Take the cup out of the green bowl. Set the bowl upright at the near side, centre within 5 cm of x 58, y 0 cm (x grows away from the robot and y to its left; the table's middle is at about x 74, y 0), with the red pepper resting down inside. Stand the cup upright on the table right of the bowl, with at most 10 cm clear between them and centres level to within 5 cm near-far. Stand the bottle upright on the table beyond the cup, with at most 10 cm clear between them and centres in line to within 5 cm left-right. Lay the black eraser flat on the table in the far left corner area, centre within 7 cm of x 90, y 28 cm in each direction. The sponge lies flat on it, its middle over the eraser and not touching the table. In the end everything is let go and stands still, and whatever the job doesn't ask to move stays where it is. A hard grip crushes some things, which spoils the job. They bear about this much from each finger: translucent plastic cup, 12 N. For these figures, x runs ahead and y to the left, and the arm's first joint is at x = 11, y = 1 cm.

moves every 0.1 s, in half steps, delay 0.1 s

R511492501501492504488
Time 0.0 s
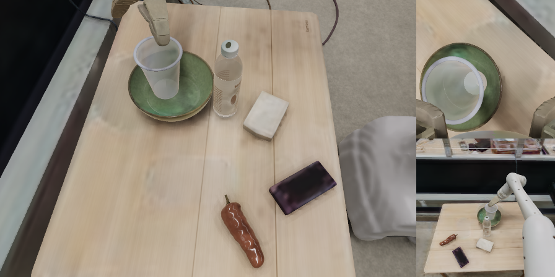C562 R462605362483590459565480427171e569536388

R523482498501484507488
R530476503501478513481
R528474504501474516487
R531474505502472514481
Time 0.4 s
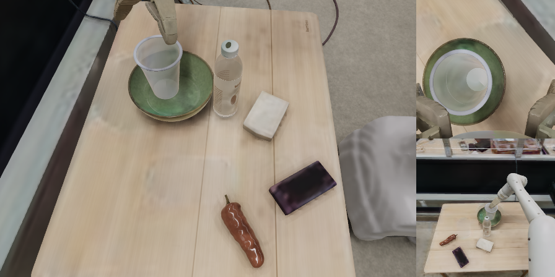C562 R467602362482589458577486438148e573533392

R530474503502470514487
R528476502501470516483
R530476503501472516489
R530476503501476513494
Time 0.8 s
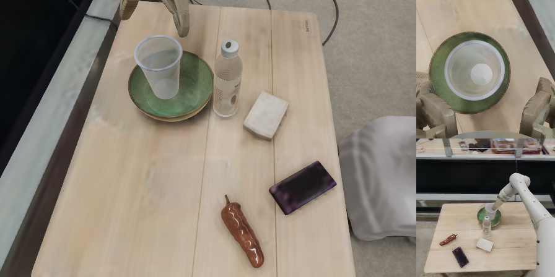C562 R472597361482588455590496457126e578529396

R530474503501480510500
R517484501500490506500
R505492503
Re500490500
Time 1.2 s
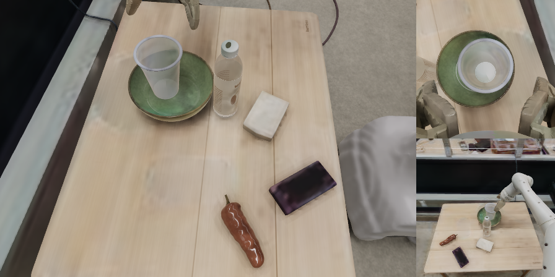C562 R476594362482587454594500465125e582527399

Re499490499
hold
hold
hold
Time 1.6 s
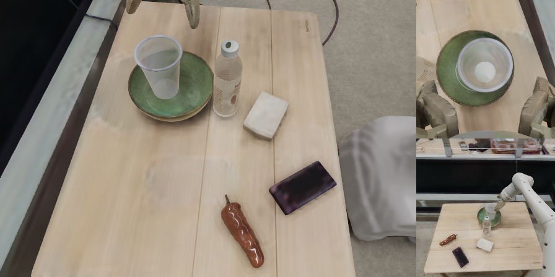C562 R476594362482587454594500465125e582526399

hold
hold
hold
hold
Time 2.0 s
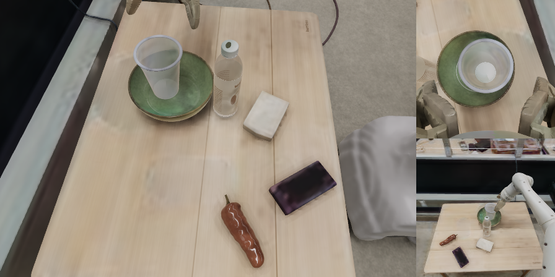C562 R476594362482587453594500465125e582526399

R496520487
R491542475
R492556470500500497495
R492556470500500497495
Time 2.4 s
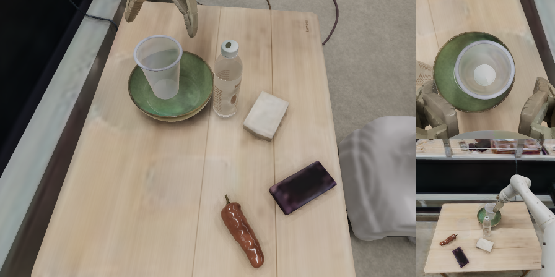C562 R474600358482587454594501465123e580528398

R493546474500500500495
R495540480500500500495
R499522490499500499495
R500508494499500499495
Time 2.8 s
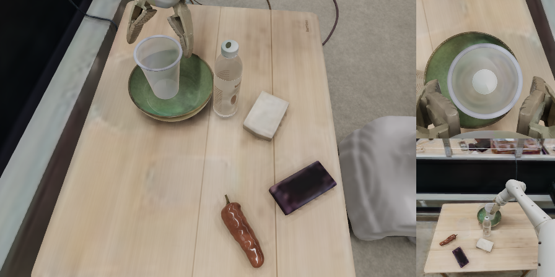C562 R473607354482587454594501465116e578531397

R500500500500502500495
R499500501500502500495
R501500501500500500495
R501500501500500500495
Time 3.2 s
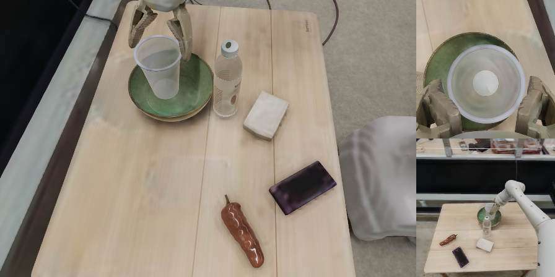C562 R473608354482587454594501465109e578532397

R499500501500500500495
R499500501500500500495
R500500500500500500495
hold
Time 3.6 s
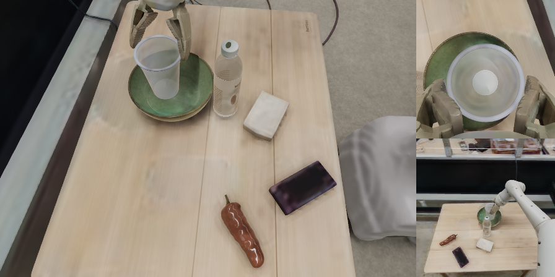C562 R473607354482587454594501465103e578532397

hold
hold
R501486499
R501472499
R500450500
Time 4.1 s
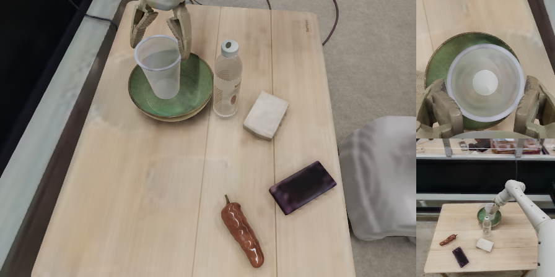C562 R474605354482587454594500465103e578530397

R499436501
R496422501
R494416500
R495446497
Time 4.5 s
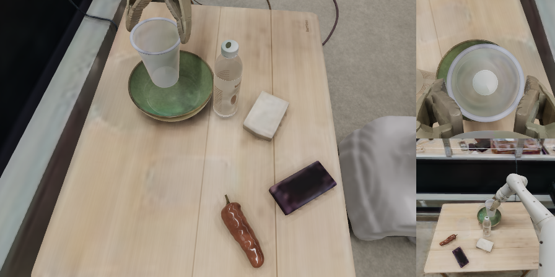C562 R474592355483587454594500465103e579526396

R496480498
hold
hold
R523498511
R548498521
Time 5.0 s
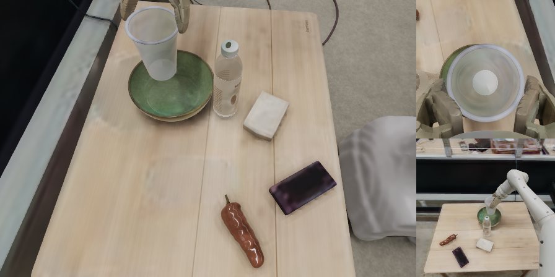C562 R476590354483587454594500466103e583522398

R563496535
R566496538
R565496536
R565496536
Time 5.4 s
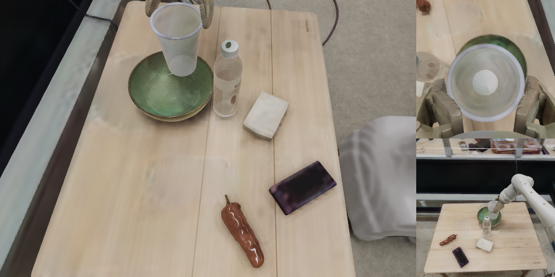C562 R488590359483587454594500466103e592519405

R566496535
R566496535
R566496535
R566496535
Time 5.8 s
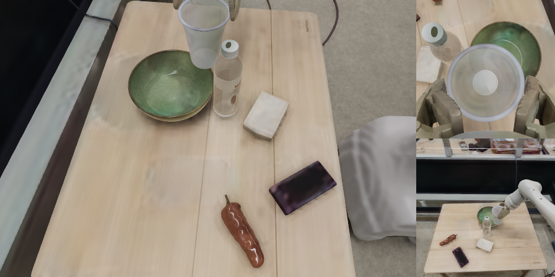C562 R501590365483587454594500465103e605516412

R566496535
R566496535
R566496535
R566496535
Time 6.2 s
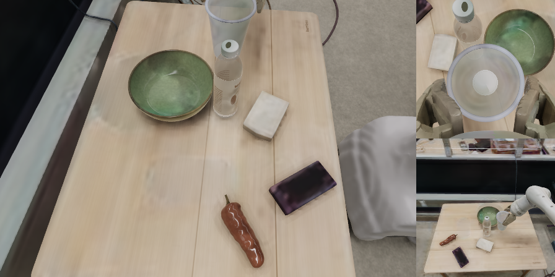C562 R514590371483587454594500465103e618513416

R566498532
R566498532
R565502533
R565506533
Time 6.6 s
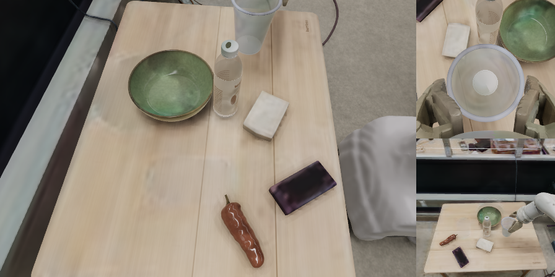C562 R527590376483587454594500465103e630511420

R563516532
R562522530
R557534527
R551544524
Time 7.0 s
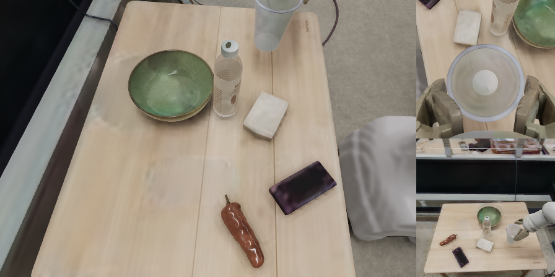C562 R539595382482587454594501465103e641511422

R544554519
R540558518
R529556514
R519548512
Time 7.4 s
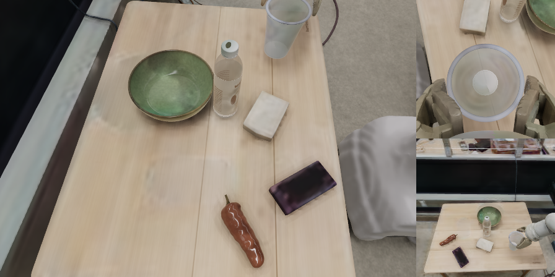C562 R546605385482587454594501465103e647515425

R510536505
R505530503
R504518502500500500522
R503508500499500499522
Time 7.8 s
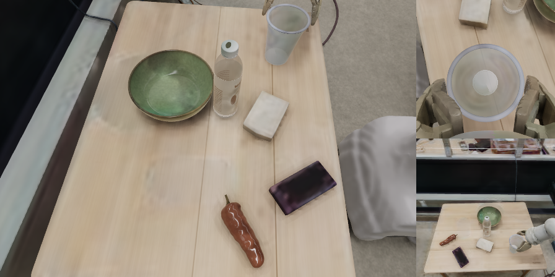C562 R547610385482587454594501465111e647517426

R501504501500500500513
hold
R503486506
R505470509
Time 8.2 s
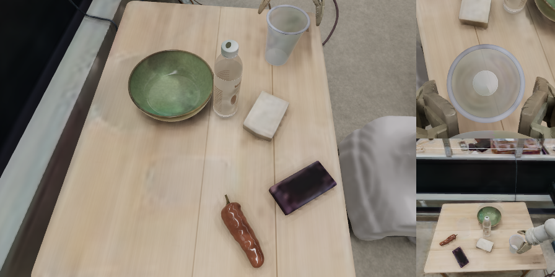C562 R547610385482587453594500465124e648517426

R504446513
R502430511
R500422494
R501422480
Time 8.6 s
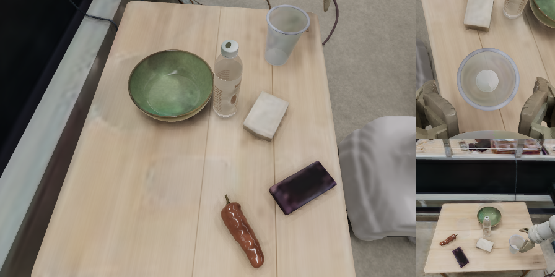C562 R548598386482587453594500465124e650512424

R501452483
R502482496
hold
hold
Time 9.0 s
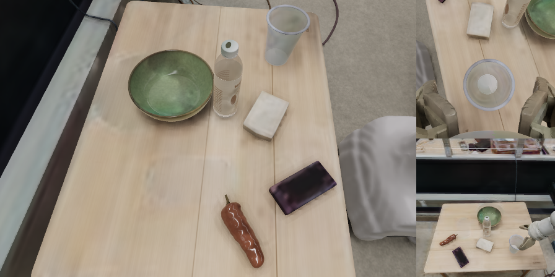C562 R549592384482587454594501465124e649508422

hold
R498504489503494500500e490498498
R489520461511478503500e463498495
R479540420521452508500e427496490
R473554380529428514500e391494480
R473562350534408520500e366490467
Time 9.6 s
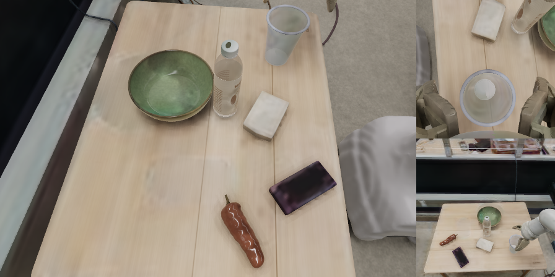C562 R546600371489592462599509495124e638507419

R480564330535392525500e348488451
R486564317535380527500e338488433
R496562313535374530500e338488415
R509556312532370533500e344488401
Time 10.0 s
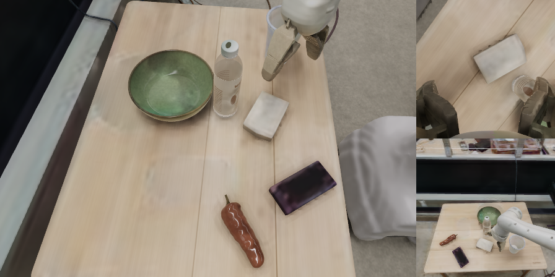C562 R543613337493598482567518572124e611505407

R521546320529370533500e360488392
R529536332525378531500e379488389
R534528349518390529500e398490392
R537520373513408523500e423490405
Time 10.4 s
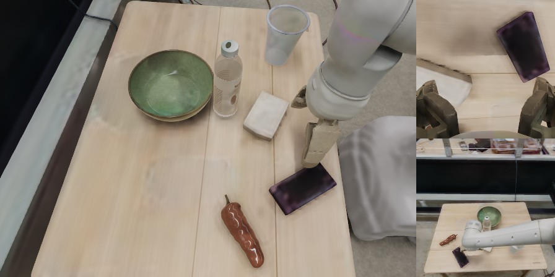C562 R547621305482598489484508598124e587503389

R534514406510430518500e446492425
R522508440505458512500e467496451
R510502475501482504500e487498479
R502500493
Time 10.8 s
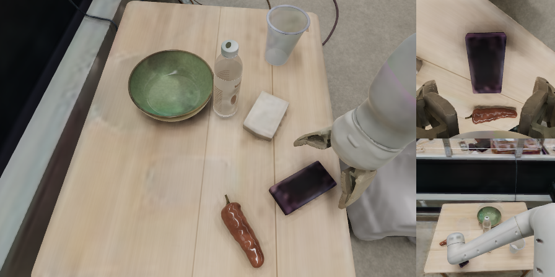C562 R552623292477597487452501588124e578502378

hold
hold
hold
R495522497500500500473
R489542494500500500473
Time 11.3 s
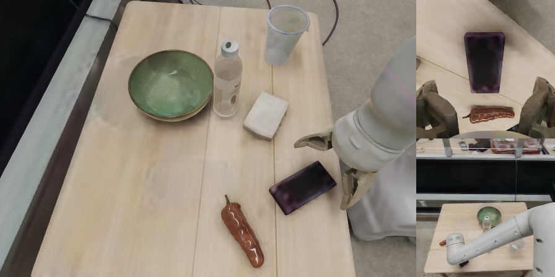C562 R551625292477596487451500587106e576504376

R491554492501500499485
R491552490
R492544491
R493536495
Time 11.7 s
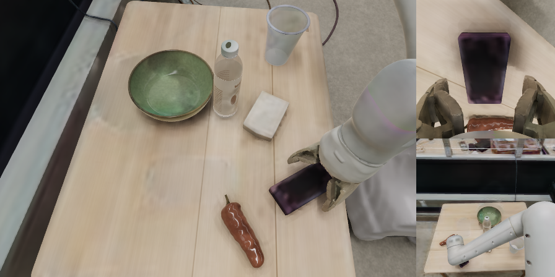C562 R550633290477597487451500587098e571509374

R496520498500502500460
R499508499500502500460
R500502500500500500460
R500502500500500500460
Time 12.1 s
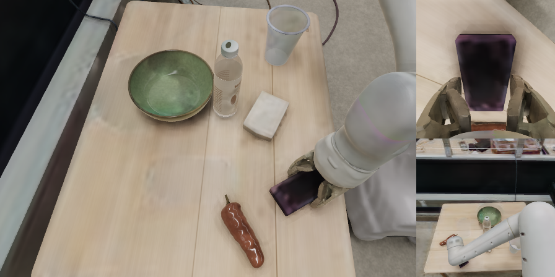C562 R549636290477596487452500588062e569511373

R500502500500500500460
R499502501500500500460
R500502500500500500460
R500488500
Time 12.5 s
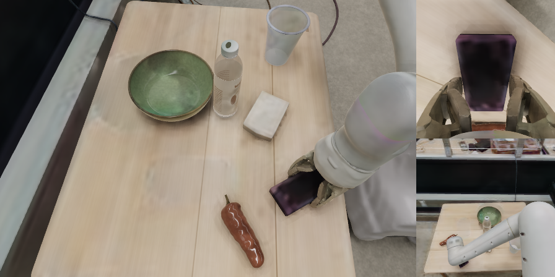C562 R549636290477597487452500588062e570510373

R500476500
R497456500
R497444500
R496460501
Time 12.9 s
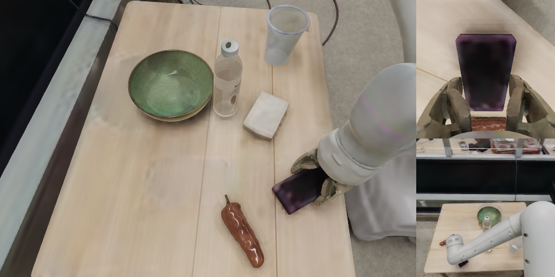C562 R550629290478597487451500587062e572508374

R494482500
R497496500
R499496499
R499496499
R499496499
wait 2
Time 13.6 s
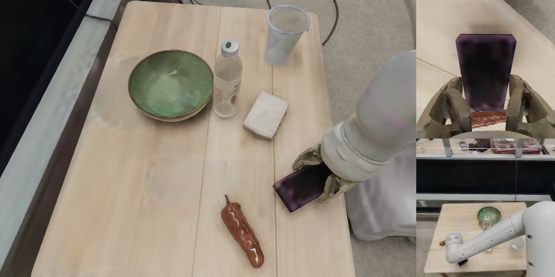C562 R549627290477597487452500588062e574505374

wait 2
R479482497
R458466495
R438468494
R434480492
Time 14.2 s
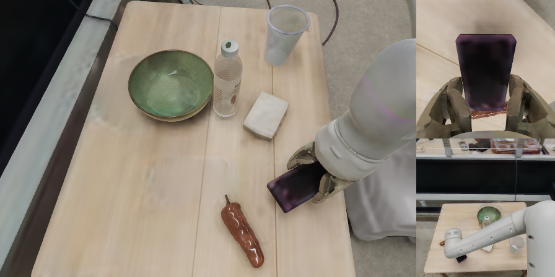C562 R542622289477596487451500587062e574504374

R431492489
R431498489
R431504489
R431506489
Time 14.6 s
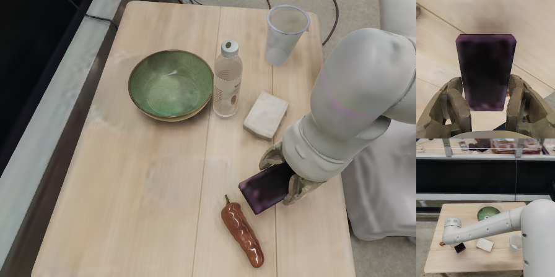C562 R527620287477596487451500587062e571505371

R433506488
R433506488
R431506486
R431506486
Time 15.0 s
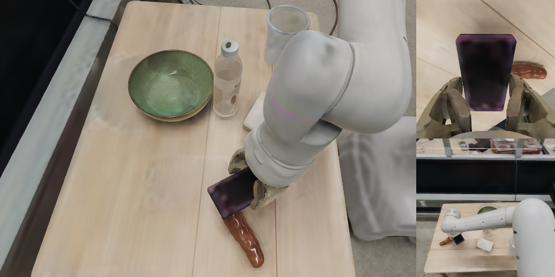C562 R513620285477596487452500587062e566509367

R433506488
R433506488
R433506488
R431506486
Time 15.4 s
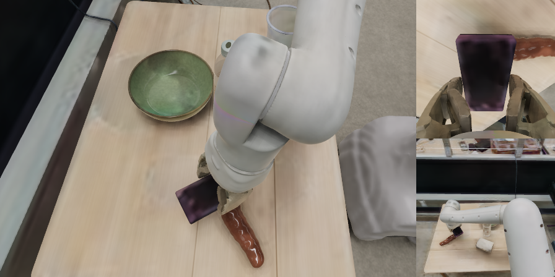C562 R498620282477596487452500587062e562513362

R431508486
R431508486
R431508486
R433506485
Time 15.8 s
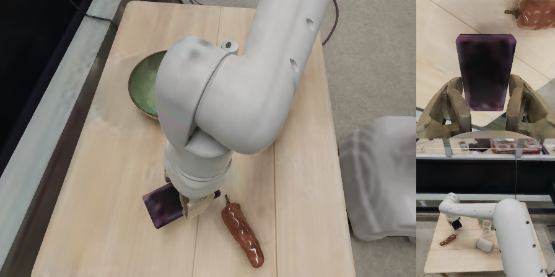C562 R482620280477596487452500588062e556519354

R433508485
R433510485
R433518485
R436526485
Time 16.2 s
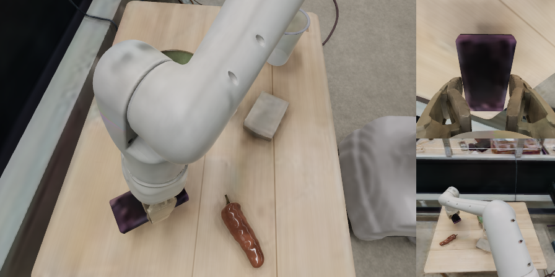C562 R469621278477596487452500588062e552525347

R447544486
R457558488
R474560491
R489556494
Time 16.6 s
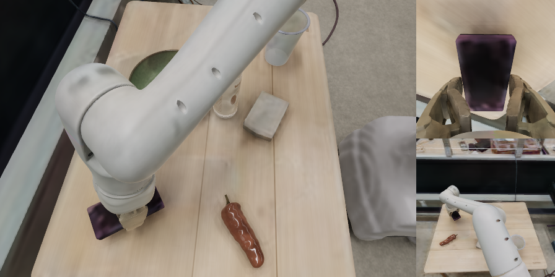C562 R460629277477596487452500588062e548533340

R497542497
R499532499
R499518499500500500529
R500510500500500500529
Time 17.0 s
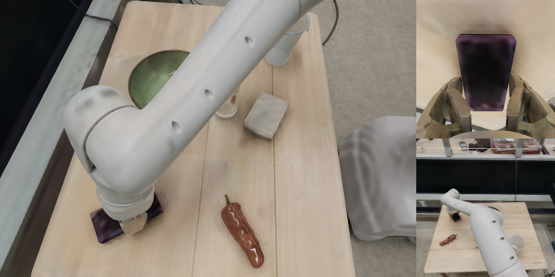C562 R460635276477596487452501588065e547538338

R500504500500500500524
R500504500500500500505
R504490502
R507474505
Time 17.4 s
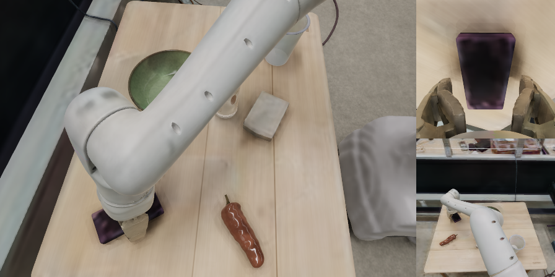C562 R460635276477596487452501588089e547537338

R511452506500500500510
R514440506500500500510
R510460505500500500506
R503484503
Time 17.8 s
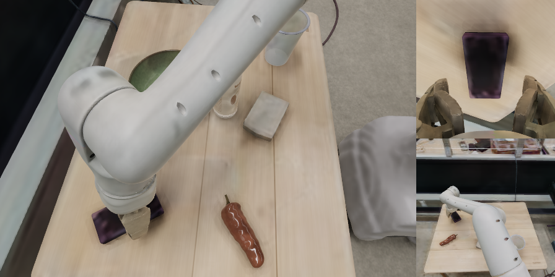C562 R461626277477596487452500588099e549532341

hold
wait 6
R513476515500500503500
R524452530498498504500
R528424550495498507500
